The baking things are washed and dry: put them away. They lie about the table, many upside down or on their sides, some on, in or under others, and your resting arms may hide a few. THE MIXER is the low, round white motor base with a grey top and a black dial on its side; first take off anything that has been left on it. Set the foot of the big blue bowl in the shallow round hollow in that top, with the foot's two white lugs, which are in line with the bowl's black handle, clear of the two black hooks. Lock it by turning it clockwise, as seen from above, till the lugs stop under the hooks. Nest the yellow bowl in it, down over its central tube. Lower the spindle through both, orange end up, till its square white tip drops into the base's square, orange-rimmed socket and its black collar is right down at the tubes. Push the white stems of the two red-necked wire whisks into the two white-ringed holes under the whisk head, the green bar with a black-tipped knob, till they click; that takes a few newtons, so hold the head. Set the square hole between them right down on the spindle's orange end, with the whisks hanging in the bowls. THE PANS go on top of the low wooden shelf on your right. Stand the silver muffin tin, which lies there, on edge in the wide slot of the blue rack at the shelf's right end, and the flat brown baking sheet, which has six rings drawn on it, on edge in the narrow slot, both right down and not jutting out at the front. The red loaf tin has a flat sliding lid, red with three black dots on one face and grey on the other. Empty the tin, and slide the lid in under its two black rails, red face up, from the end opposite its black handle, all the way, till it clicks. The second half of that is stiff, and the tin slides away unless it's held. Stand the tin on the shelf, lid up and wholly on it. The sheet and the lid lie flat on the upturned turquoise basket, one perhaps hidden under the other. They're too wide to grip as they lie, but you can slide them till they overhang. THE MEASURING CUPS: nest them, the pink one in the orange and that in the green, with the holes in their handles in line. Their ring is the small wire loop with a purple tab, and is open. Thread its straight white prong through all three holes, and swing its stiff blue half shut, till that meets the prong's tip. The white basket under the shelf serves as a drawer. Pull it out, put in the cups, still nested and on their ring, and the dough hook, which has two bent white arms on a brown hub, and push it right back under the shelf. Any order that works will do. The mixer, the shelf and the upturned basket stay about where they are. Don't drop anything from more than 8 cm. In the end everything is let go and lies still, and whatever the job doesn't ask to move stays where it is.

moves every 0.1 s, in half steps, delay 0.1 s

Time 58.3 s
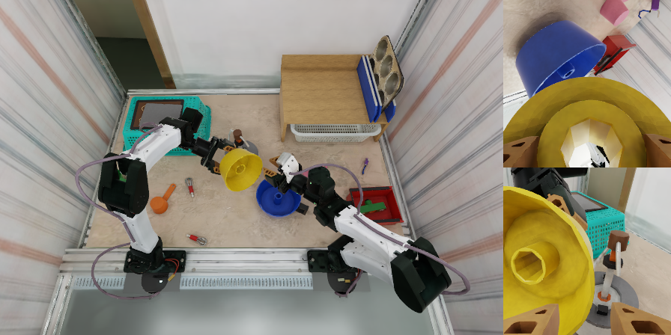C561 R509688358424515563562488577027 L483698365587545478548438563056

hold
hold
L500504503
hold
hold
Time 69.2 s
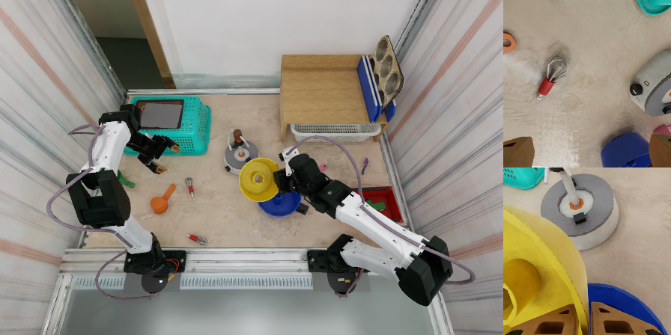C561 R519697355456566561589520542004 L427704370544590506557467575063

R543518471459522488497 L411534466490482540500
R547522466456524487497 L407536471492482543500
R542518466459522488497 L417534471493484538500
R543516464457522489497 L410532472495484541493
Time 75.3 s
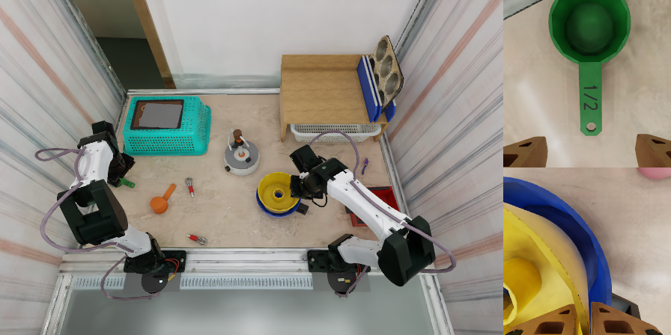C561 R536715344485597519599516494004 L382716361477597508541502591049

R501534502
R501532502
R501534502
R501534502
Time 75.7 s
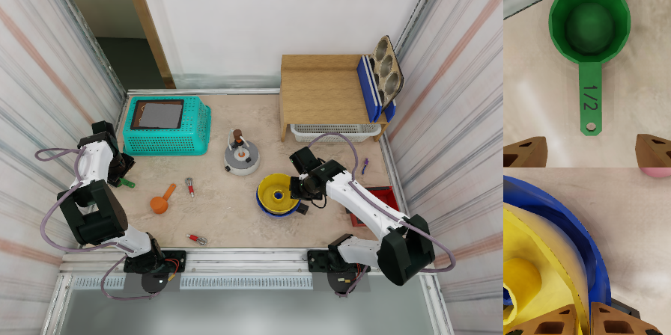C561 R536717344485597519599516494004 L382716361477597508541502591049

R501532502
R501526502
R501520502
R501518502
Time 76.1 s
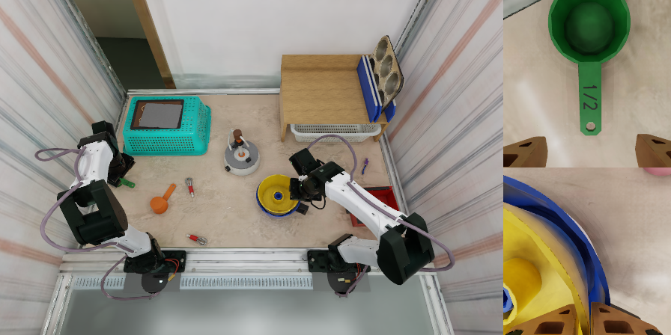C561 R536719344485597519599516494004 L382716361477597508541502591049

R502518499
R502516499
R500500500
hold
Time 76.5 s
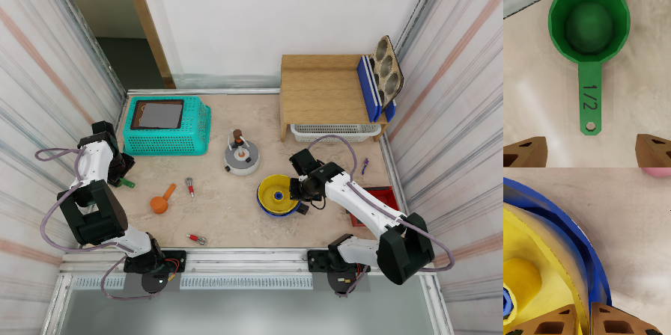C561 R537719344485597519599516494004 L382716361477597508541502591049

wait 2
R500500500500500500517
R500500500500500500517
R500500500500500500514
R505502496
R505502496
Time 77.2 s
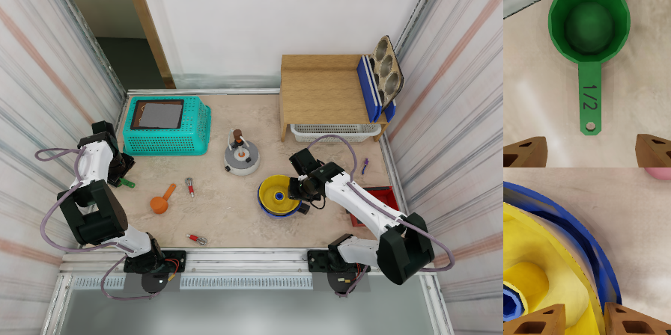C561 R536719344484597520598518494020 L382716361477597508541502591049

R504502495
R504502495
R504502495
R504502495
R504502495
R504502495
R505502496
R503502498
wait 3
L494524502
L488546504
L489546505
L485546513
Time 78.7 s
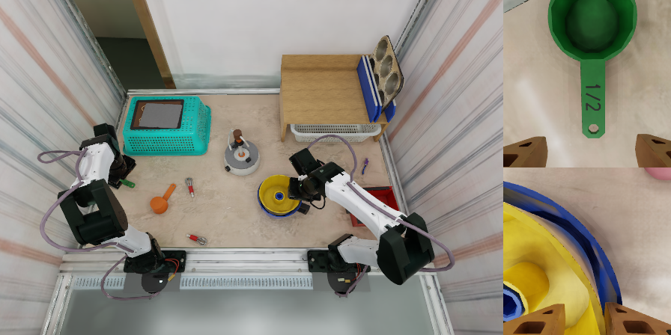C561 R536719344484597520598518494020 L382719360478597507541502591049

L481546519
L482552516
L484548512
L485540513
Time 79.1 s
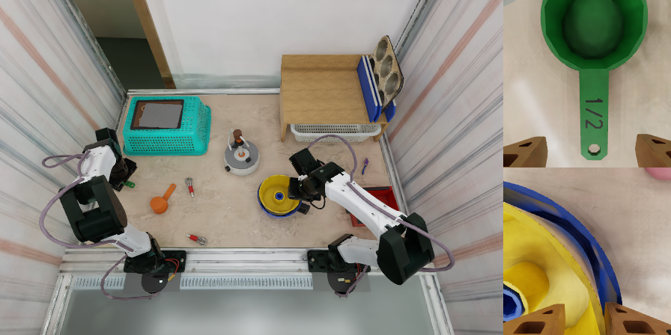C561 R536719344484597520598518494020 L381725360478597508540502592049

L487534512
L487534512
L489534508
L489534508
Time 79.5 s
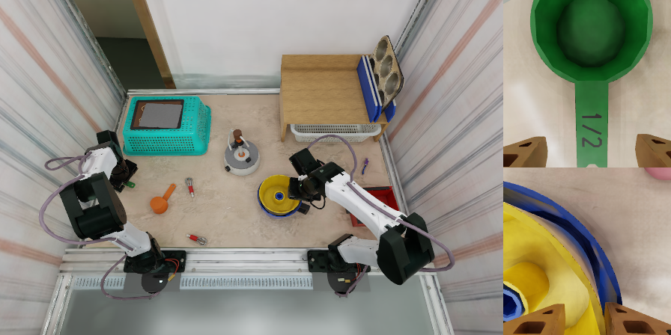C561 R536719344484597520598518494020 L380728361477597509540501592049

L489534505
L489530505
L491524504
L494520505
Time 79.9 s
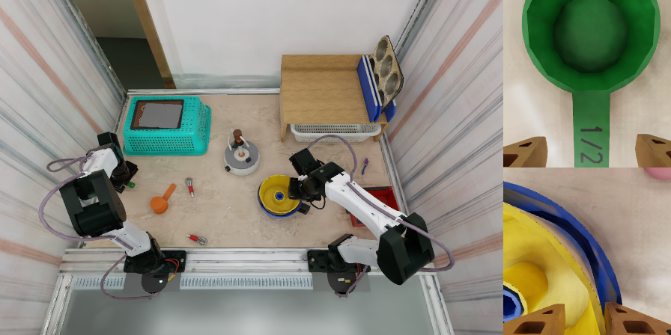C561 R536719344484597520598517494020 L379730362477597509540501592049

L495518504497502500460
L494518502497502500460
L496518501496502498470
L496518501496502498482
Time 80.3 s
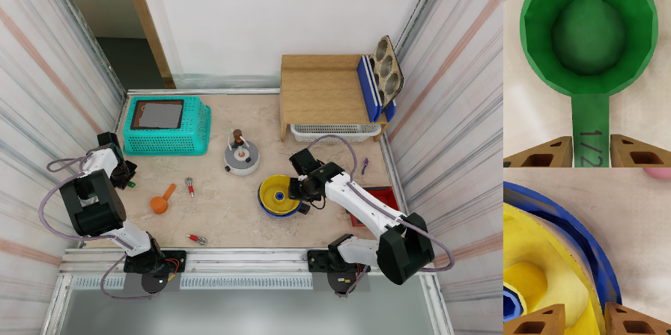C561 R536719344484597520598517494020 L379730362477597510541500591020

L496518501496500498481
L496518501496500498481
L496518501
L496516501
L497516500
L497518500
L497518500
L496516501
L497518500
L497518500
R496488501 L497506500
R493478500 L498492501
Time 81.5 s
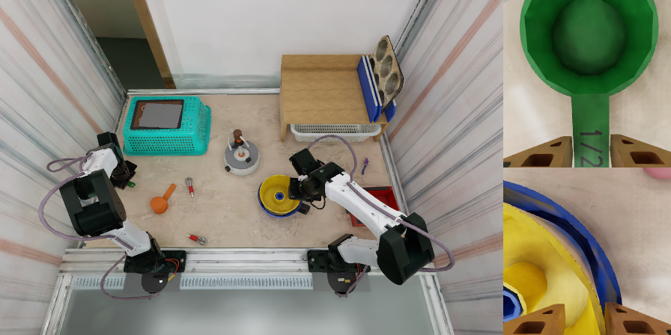C561 R536719344484597520598517494020 L379730362477597510541501591020

R493446498 L500470500497502500490
R494414499 L500448500497504500490
R489390505509502513500 L516442501497520500490
R489384505515504524500 L532440499500534500490
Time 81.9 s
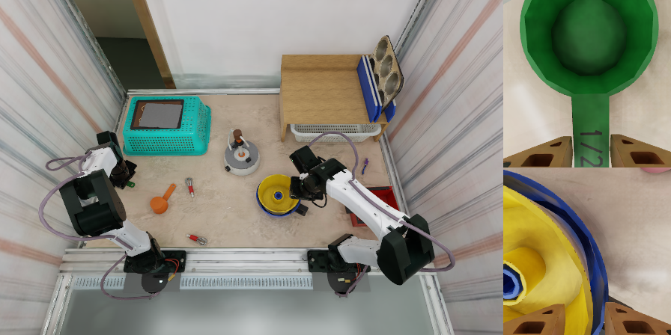C561 R537714343486597518599516494020 L379728362478597509542502591020

R490414503514504522500 L534452495501532502490
R484424505515504531500 L542456494503538500490
R474426509517504540500 L550466491503546500490
R467414516522506551509 L561476485500554500490
